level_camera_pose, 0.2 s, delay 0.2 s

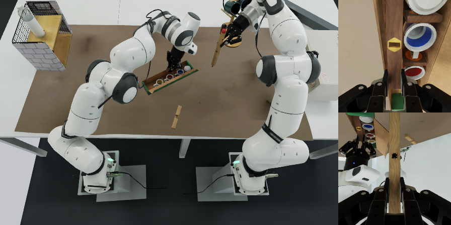R 269 839 763, -71 38 -59, 64 -1 -77, 18. L 5 1014 728, -33 92 -21, 48 -3 -88, 21. Camera 1079, 0 92 40, 100 0 0
R567710441429538441564499423018 L501753432467592479548497412021

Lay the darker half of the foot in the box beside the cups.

R567710441429538441564499423000 L501754433466592480550500413031
